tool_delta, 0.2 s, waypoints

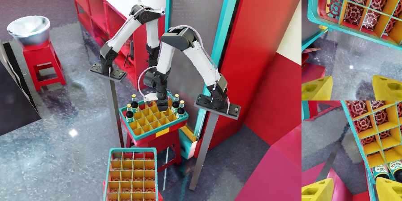R 61 972 894, 1 100 -4, -13 4 99, 48. L 16 1004 1178, 0 100 4, -68 3 -73, 46. Camera 817, 0 72 70, 100 0 0

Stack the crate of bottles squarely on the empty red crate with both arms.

R520498537500498487499 L510510528497498513499
